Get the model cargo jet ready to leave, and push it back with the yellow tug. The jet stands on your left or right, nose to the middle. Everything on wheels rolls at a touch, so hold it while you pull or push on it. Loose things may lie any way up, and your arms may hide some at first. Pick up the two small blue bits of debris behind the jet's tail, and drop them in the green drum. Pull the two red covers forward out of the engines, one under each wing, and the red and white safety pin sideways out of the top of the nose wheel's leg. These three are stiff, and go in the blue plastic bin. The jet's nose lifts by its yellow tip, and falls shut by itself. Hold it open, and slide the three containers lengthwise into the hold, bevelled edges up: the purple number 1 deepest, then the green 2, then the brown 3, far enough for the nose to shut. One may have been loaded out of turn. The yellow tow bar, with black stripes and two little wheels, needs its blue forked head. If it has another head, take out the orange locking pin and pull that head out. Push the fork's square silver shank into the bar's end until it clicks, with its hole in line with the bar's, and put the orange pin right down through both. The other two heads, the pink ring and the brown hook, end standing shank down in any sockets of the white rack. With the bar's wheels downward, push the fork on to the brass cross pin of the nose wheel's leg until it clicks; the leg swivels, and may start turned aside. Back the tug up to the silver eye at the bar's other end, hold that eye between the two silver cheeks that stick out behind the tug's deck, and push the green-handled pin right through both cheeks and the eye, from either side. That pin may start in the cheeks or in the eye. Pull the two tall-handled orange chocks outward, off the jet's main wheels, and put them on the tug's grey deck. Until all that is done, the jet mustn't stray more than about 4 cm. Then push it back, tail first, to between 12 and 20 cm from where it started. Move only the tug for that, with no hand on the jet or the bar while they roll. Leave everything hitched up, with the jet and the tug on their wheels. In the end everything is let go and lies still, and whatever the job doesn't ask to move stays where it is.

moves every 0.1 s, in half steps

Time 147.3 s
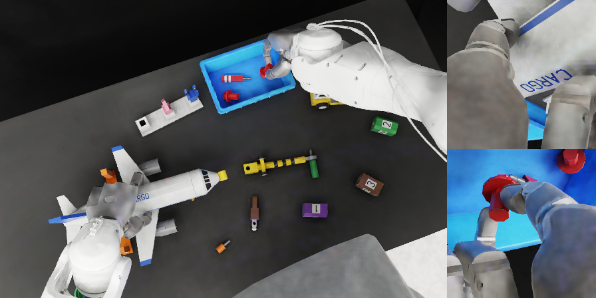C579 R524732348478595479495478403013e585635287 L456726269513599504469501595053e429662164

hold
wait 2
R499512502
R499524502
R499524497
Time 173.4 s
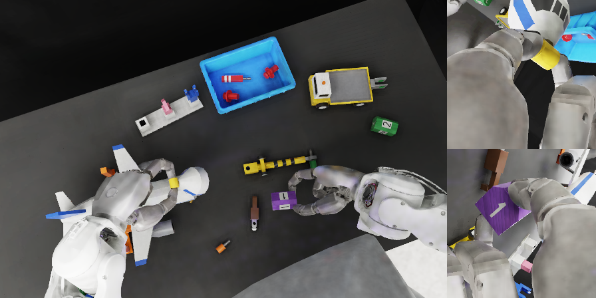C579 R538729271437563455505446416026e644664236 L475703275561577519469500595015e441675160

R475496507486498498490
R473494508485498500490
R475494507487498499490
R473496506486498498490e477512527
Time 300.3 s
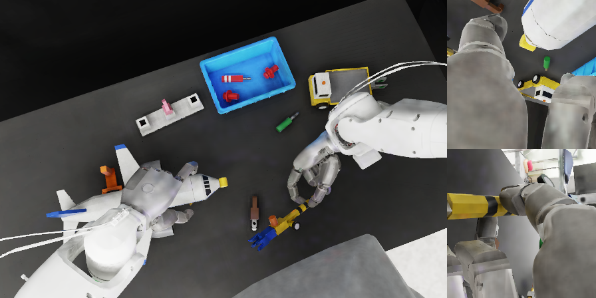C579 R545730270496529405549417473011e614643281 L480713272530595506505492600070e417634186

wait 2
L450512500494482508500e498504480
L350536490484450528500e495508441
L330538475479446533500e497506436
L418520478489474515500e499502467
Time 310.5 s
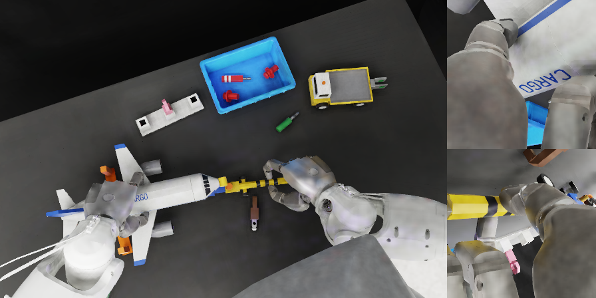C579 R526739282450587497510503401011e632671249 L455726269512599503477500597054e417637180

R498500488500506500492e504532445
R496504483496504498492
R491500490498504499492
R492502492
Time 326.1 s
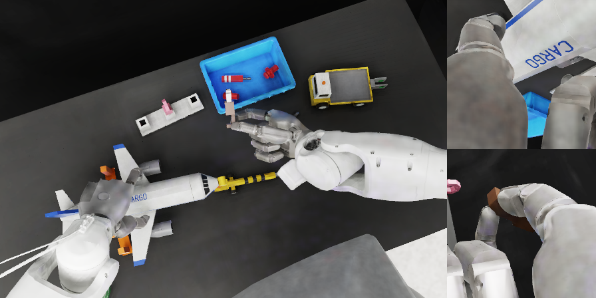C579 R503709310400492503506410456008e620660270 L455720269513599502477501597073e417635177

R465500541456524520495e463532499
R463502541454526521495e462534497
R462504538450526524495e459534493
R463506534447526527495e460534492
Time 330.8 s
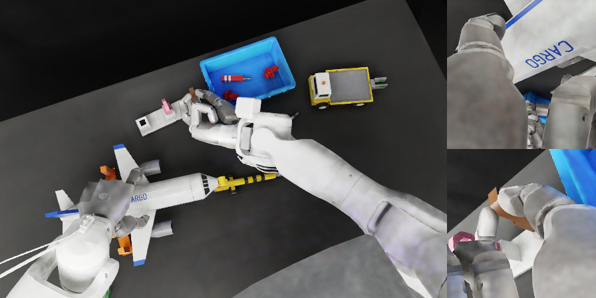C579 R482729330456512589590499544008e582685254 L455720269513599502477501597073e417635177

R498502499500500500519
R500500500500500500519
R500500500500500500511
hold
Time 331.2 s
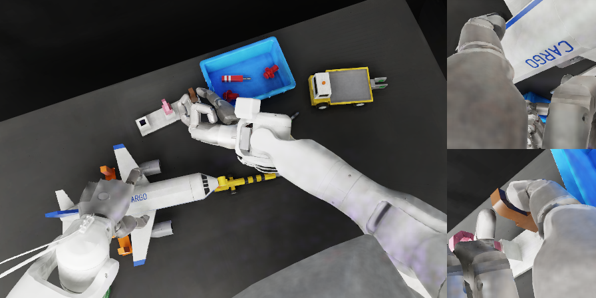C579 R481729330456512589590499544021e582685254 L455720269513599502477501597073e417635177

hold
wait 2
R505492493
R508482486
R509490489
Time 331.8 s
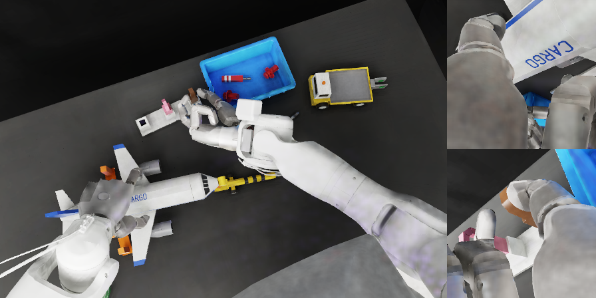C579 R482726329456512589590500544021e585686253 L455720269513599502477501597073e417635177

R507492490
R508486486
R506492492
R503502499
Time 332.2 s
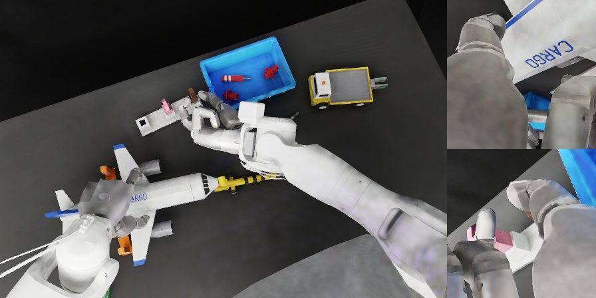C579 R483724327456512589590499544021e587687252 L455720269513599502477501597073e417635177

hold
hold
hold
R502500501501500498500e502500501
R501498503504498495500e503498503
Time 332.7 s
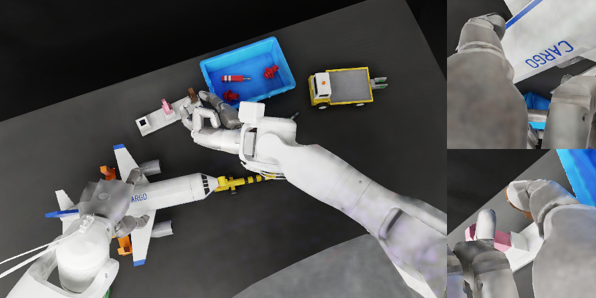C579 R483724327456512589590498544021e587687252 L455720269513599502477501597073e417635177

R500494504509496493500e503496508
R499490506515494491500e504494511
R500486511520494489500e503492512
R499480513525492487500e504490515
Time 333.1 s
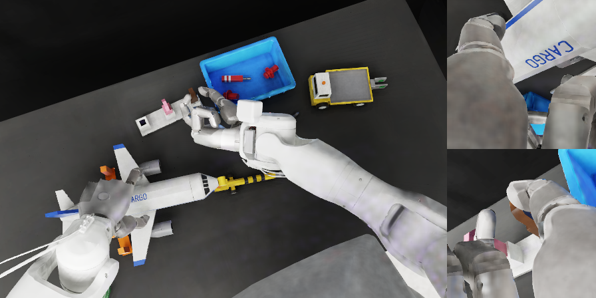C579 R483722329453504588587485547021e588685255 L455720269513599502477501597073e417635177

R499478513529490482500e507488518
R500476515533490479500e508486521
R501472518537490479500e509484524
R503468519540490478500e509482524
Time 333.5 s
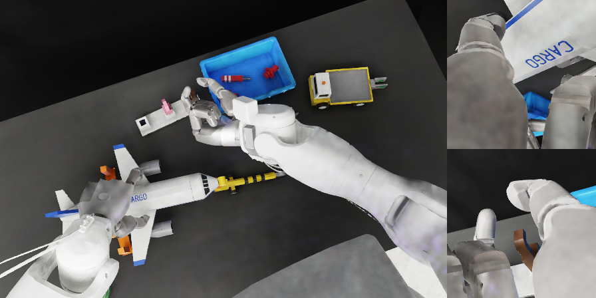C579 R483716332445488583579459546021e590682259 L455720269513599502477501597073e417635177

R503466519543488475500e511480524
R503464519548486475500e510478526
R503462519550486474500e512476527
R504460517553486473500e514474528
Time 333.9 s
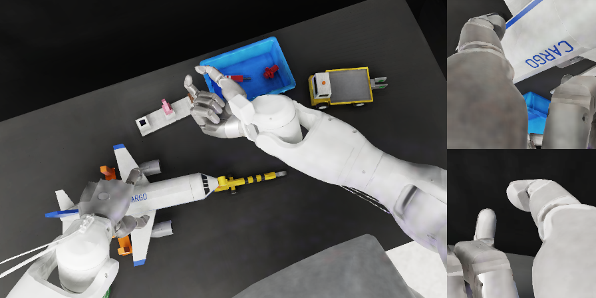C579 R483708335433472568563429533021e592677265 L455720269513599502477501597073e417635177

R504460515556486472500e514472528
R504460515557484470500e516470529
R505458513558484471500e517468527
R507460509560484471500e518466525
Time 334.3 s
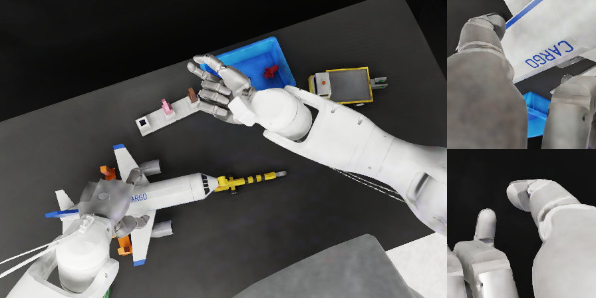C579 R484699338418463544542409502021e595671271 L455720269513599502477501597073e417635177

R510462507561482470500e519466526
R511464505561482470500e520464524
R512470503559480469500e521462522
R513474499559480469500e522462520
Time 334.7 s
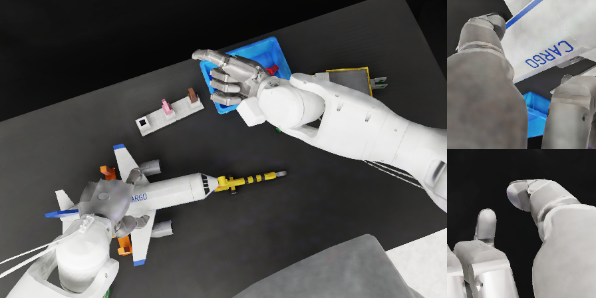C579 R486693338405471514522410463021e600663276 L455720269513599502477501597073e417635177

R517478496559480469500e523462518
R521484496559478469500e523462517
R525490498559478469500e522462514
R528494497555478467500e523462512
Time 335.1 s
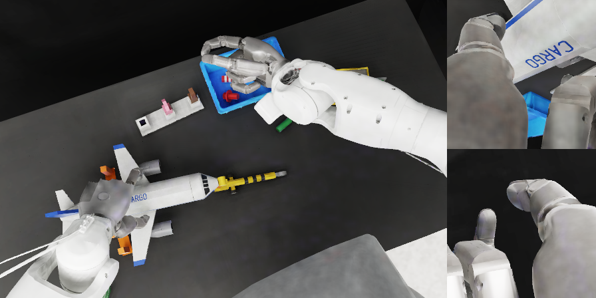C579 R490690336401496488511431428021e605654279 L455720269513599502477501597073e417635177

R530500496554478466500e524462510
R536506498551478468500e523462508
R539508500548478469500e524464506
R541512500548478469500e523466503
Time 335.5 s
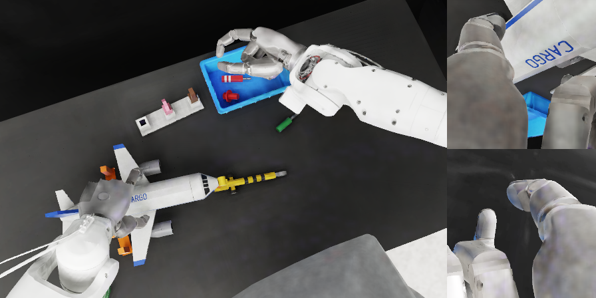C579 R498692335407528476512461409021e610647281 L455720269513599502477501597073e417635177

R545514502544478469500e523466503
R549516504542480468500e523468501
R552518505539480469500e522470499
R554520506535482469500e522472499
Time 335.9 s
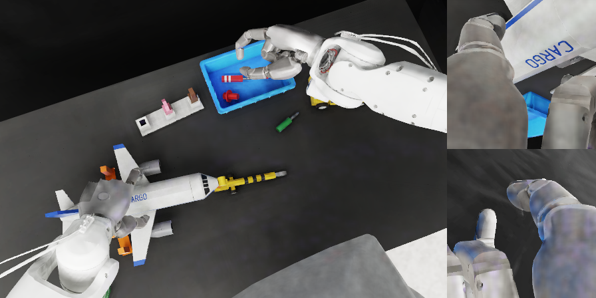C579 R509696336422558475521487403021e614640281 L455720269513599502477501597073e417635177

R553518508532482470500e521474496
R553518510532484472500e519476495
R553518510528484475500e519478495
R551516509524486475500e518480495
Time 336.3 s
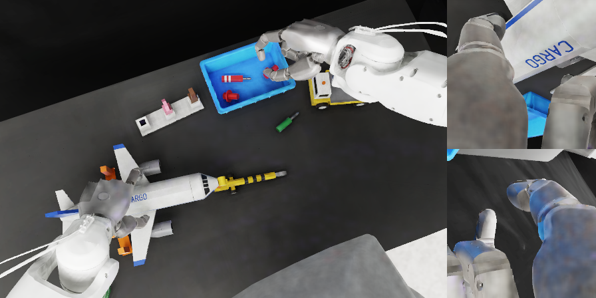C579 R520701337440578482533503406021e619635280 L455720269513599502477501597073e417635177

R549514508523488477500e516482494
R546512509519488480500e515484496
R540510508517490481500e513486495
R534508508513492484500e511488496
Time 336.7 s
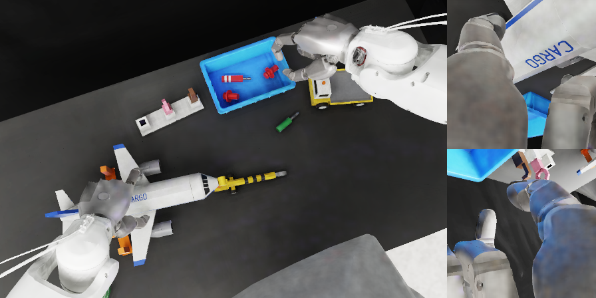C579 R530704339454588489542511410021e621632279 L455720269513599502477501597073e417635177

R530508506512494488500e509490495
R524506504509494489500e508492497
R517502505505496493500e505496498
R510500502503498497500e503498497
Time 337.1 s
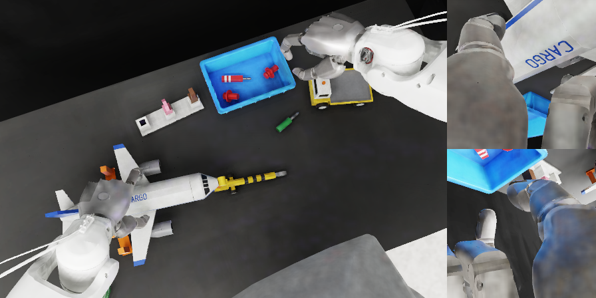C579 R534705340461592493546513412021e623630279 L455720269513599502477501597073e417635177

Re503498499
hold
hold
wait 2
R501504503504498500500e497500501
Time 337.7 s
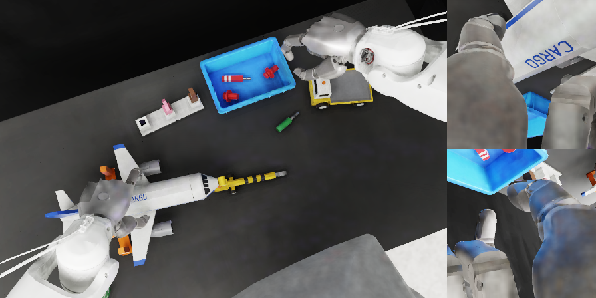C579 R535705340461592494546514412021e623630279 L455720269513599502477501597073e417635177

R503512508513488495500e491500505
R506522511524474491500e481500509
R512532512534462486500e475498513
R518542508539448480500e470496515
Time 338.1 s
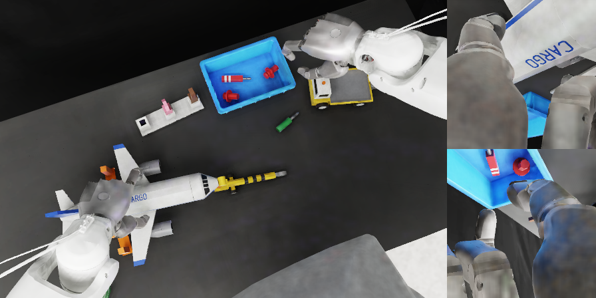C579 R538711342470595506567525430021e619630281 L455720269513599502477501597073e417635177

R526546500538438473500e464496517
R538550492536432468500e465494515
R550550489532430466500e466494514
R559546489526432465500e467494512
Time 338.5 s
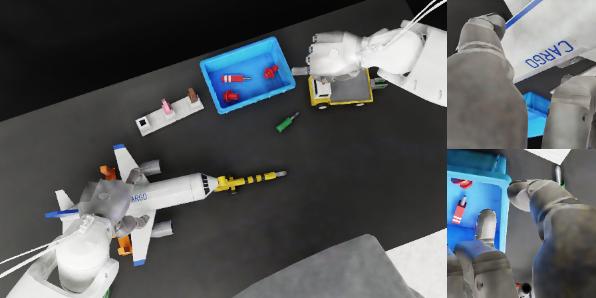C579 R548723341487597520597517481021e612629284 L455720269513599502477501597073e417635177

R560536491519440467500e472494510
R552524496513454471500e480496507
R533512499505474483500e488498503
R511504500502492494500e495500502
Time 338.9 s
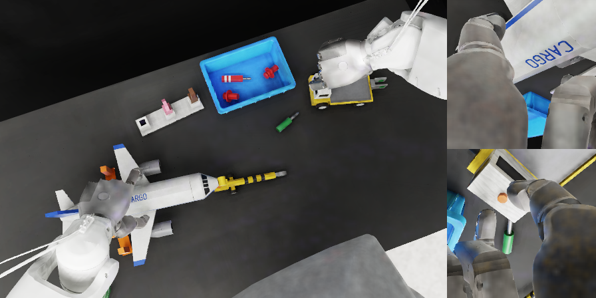C579 R557727340497597526600500510021e608628285 L455720269513599502477501597073e417635177

hold
hold
hold
hold
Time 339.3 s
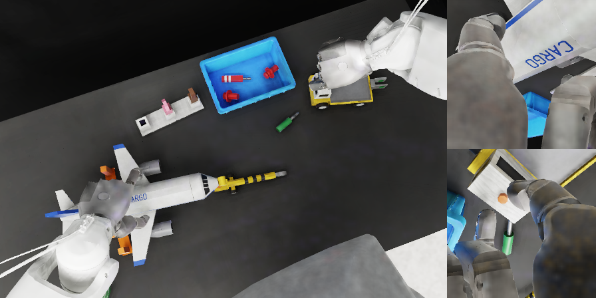C579 R557727340498597526599500510021e608628285 L455720269513599502477501597073e417635177

R500500500498500499524
R500500500498500499524
R501502498500500500511
hold
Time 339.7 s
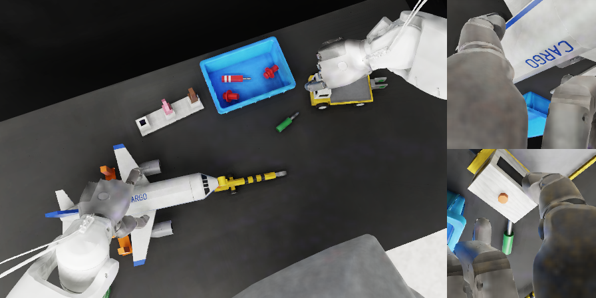C579 R557727340498597526599500510044e607628285 L455720269513599502477501597073e417635177

hold
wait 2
R500504500
R500510500
R498510499
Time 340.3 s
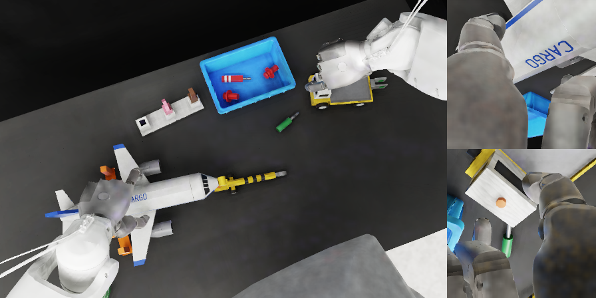C579 R558729340498597526600499510044e607628285 L455720269513599502477501597073e417635177

R498508499
R498508499
R498508499e483498504
R498508499e482498505
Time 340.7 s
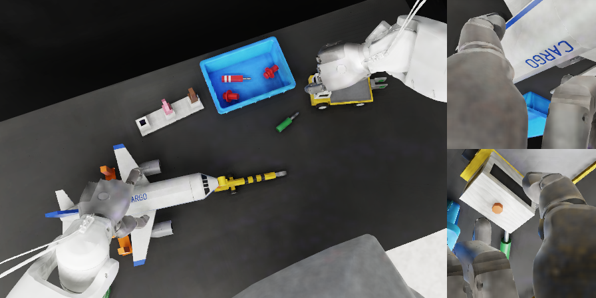C579 R558731340498597526600499510044e605629286 L455720269513599502477501597073e417635177

R497502501
R500504500
R500506500
R498506499
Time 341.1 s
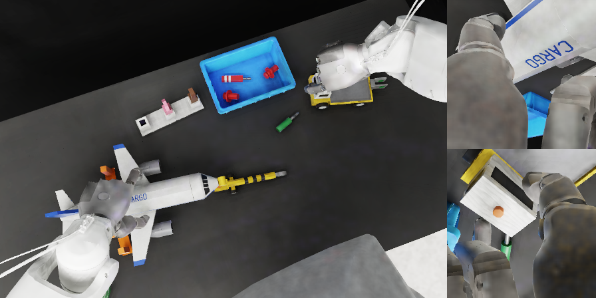C579 R558732340498597526600499510044e604630286 L455720269513599502477501597073e417635177

R498508499500498500500
R498508499
R498506499
R498506499
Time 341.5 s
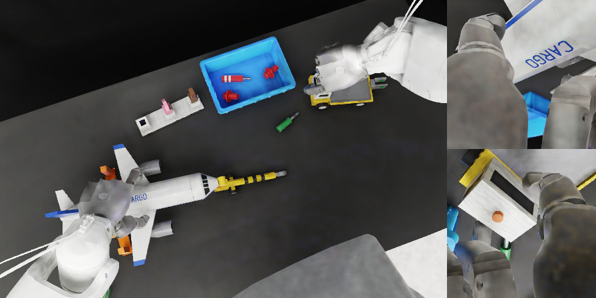C579 R558733340498597526599499511044e603631286 L455720269513599502477501597073e417635177

R498506499
R498502499499500502460
R498500499499500502460e490496502
R498500499500500500474e490496502
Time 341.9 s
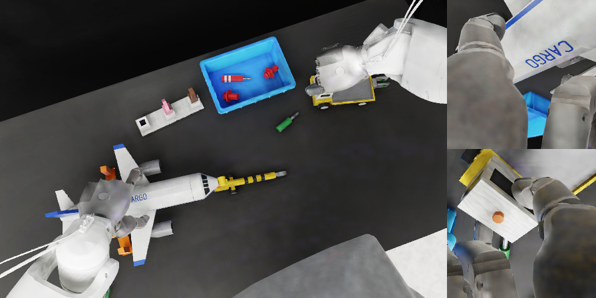C579 R558734340498597525599499510029e602631286 L455720269513599502477501597073e417635177

R497498501500498500474
R499498502500500500474
hold
hold
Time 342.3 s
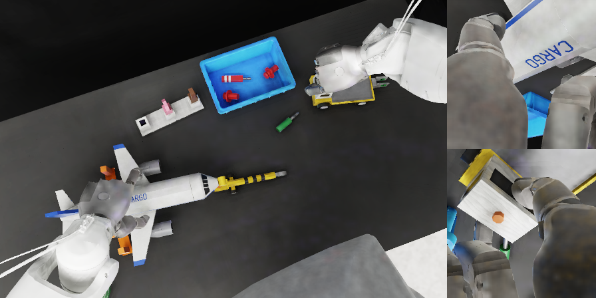C579 R558734340498597525599499511029e602630286 L455720269513599502477501597073e417635177

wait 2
R498488499500502500490
R499476497500506500490
R503472499500508500490
R502480501500506500490
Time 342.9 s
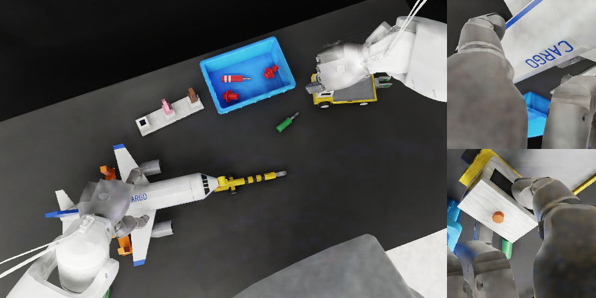C579 R557729339499597525600499507029e605626286 L455720269513599502477501597073e417635177

R501492498500514500490
R501498492500524500490
R505498489500526500490
R505498489500524500490
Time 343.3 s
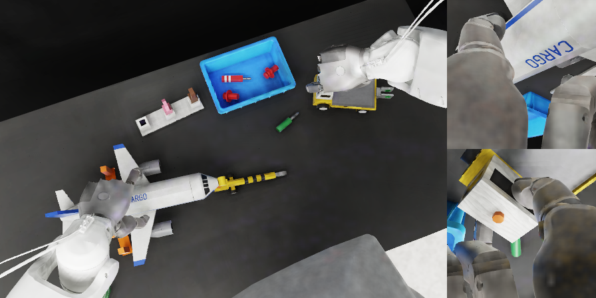C579 R558729337504597525599499490029e608623285 L455720269513599502477501597073e417635177

R505500489500526500490
R506500487500530500490
R504500485500528500490
R505500483502526501490e511484494
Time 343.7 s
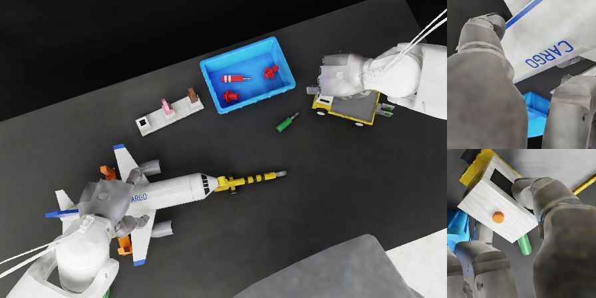C579 R559729334509597524595499469029e613621283 L455720269513599502477501597073e417635177

R505500483502526501490
R504498485500526500490
R507500483499526502490
R505500483500526500490
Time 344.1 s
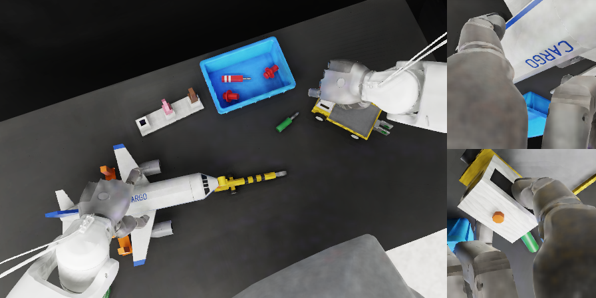C579 R560729330514597522587499450029e615618282 L455720269513599502477501597073e417635177

R506502481500528500490
R506500481500528500490
R506500481498528499490
R503500482499526502490
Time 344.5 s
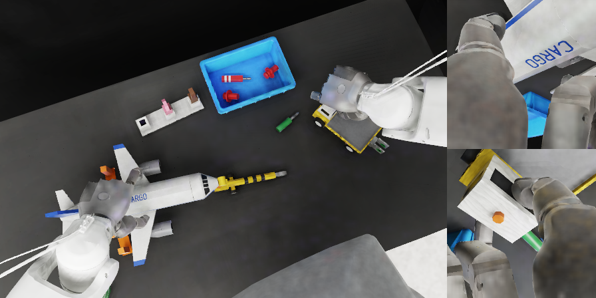C579 R561729326518597518574499433029e618618281 L455720269513599502477501597073e417635177

R505500483500524500490
R505502483500522500490
R502502490500514500490
R504502491500514500490
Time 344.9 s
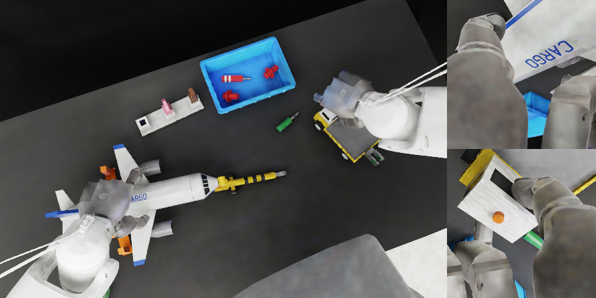C579 R562730323521597516563499423029e619619280 L455720269513599502477501597073e417635177

R503500488500518500490
R504502486498518499490
R501500492500510500490
R501500492500510500490
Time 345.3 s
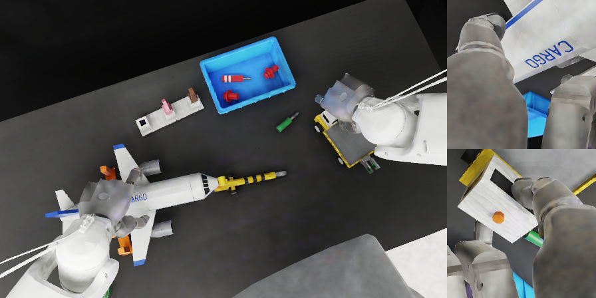C579 R563729321522597513554499416029e620619280 L455720269513599502477501597073e417635177

R501502492500514500490
R502502490500514500490
R501502492499512502490e511512496
R503502493499512502490e511512496
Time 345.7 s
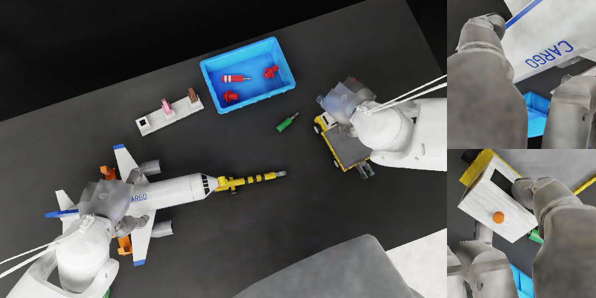C579 R563730319523597511546499411029e621621280 L455720269513599502477501597073e417635177

R504502491500514500490
R501500492500514500490
R501502494498510499490
R501502494498512499490
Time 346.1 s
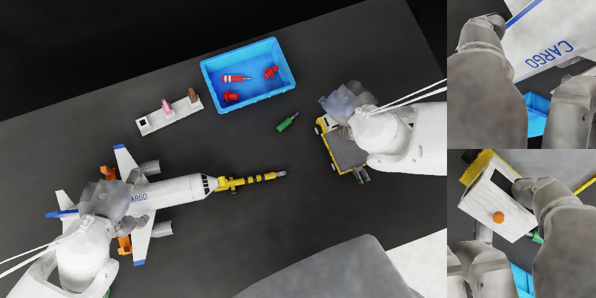C579 R564730318524597508536499407029e622623279 L455720269513599502477501597073e417635177

R503500493500516500490
R505500493495512502490
R502502496497508501490e569592451
R497502497505506498490e589644421
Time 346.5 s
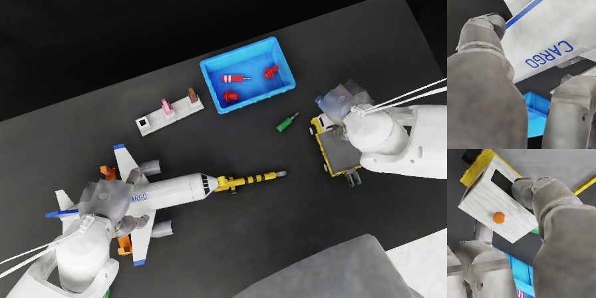C579 R560729317522597505532498405029e626631276 L455720269513599502477501597073e417635177

R524506495504516495490e578664399
R538504499503524493490e557678379
R554504501504530491490e536678365
R565504506502528490490e527634387
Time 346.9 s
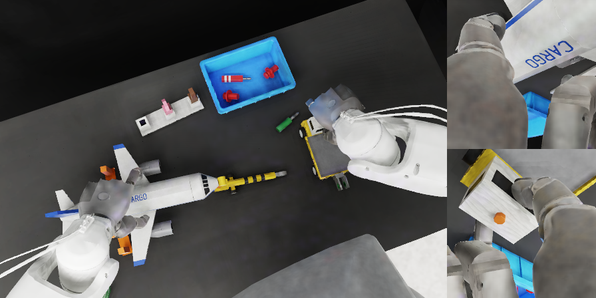C579 R556729316521598506529500404029e632653265 L455720269513599502477501597073e417635177

R572508505500526489490e521590411
R561512500498518490490e516548444
R521512492497504497490
hold
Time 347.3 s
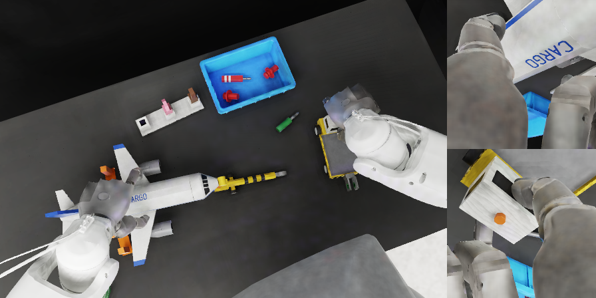C579 R564730316526596504520499402029e635662255 L455720269513599502477501597073e417635177

hold
hold
R502502510499504502490
R506504522500506500490
R506504527500506500490
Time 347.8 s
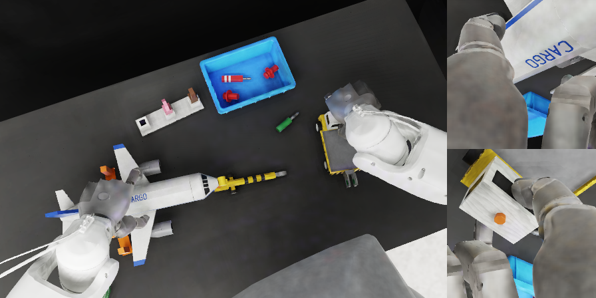C579 R565731319526597503517499401029e634663255 L455720269513599502477501597073e417635177

R505502518e489522491
R504502517500506500490e488526486
R506510516498508499490
R507504520500506500490
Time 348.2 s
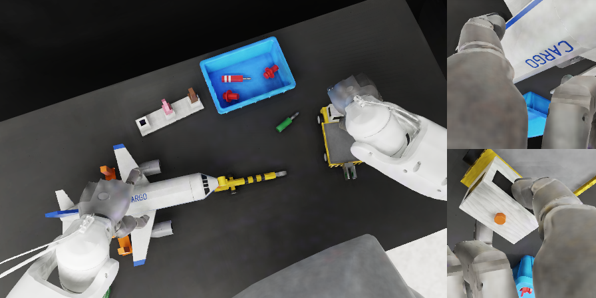C579 R567731323526597502512499401029e631667255 L455720269513599502477501597073e417635177

R505502519500504500490
R502502512e491518492
R500508504e490520487
R501518498497502501490
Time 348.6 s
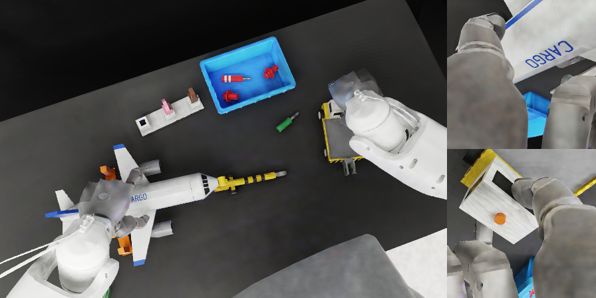C579 R568733326526596502510499401029e630669254 L455720269513599502477501597073e417635177

R501514503
R499508502
R499502502500500500523
R500502500500500500523
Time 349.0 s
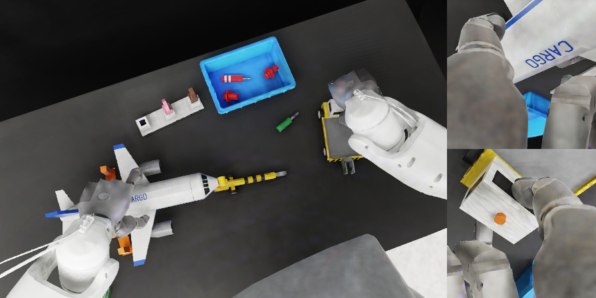C579 R568734326526597501510499400037e629670254 L455720269513599502477501597073e417635177

R499502497500500500517
hold
hold
hold
hold
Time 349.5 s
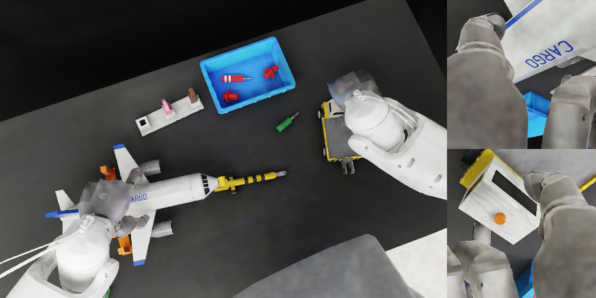C579 R568734326526597502510499400046e629670254 L455720269513599502477501597073e417635177

R500488500500500500520
R500476500500500500520
R502478501500500500509
R502478501e501504494
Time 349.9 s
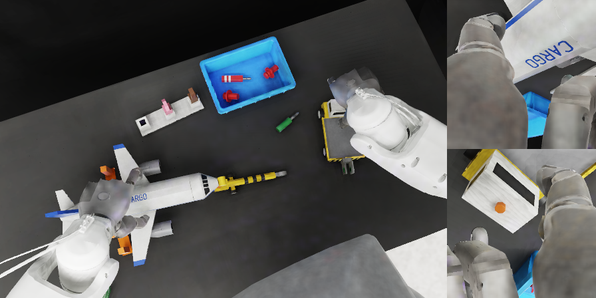C579 R567730326526597502510499400065e630669254 L455720269513599502477501597073e417635177

R502474501e501506494
R499488497
hold
hold
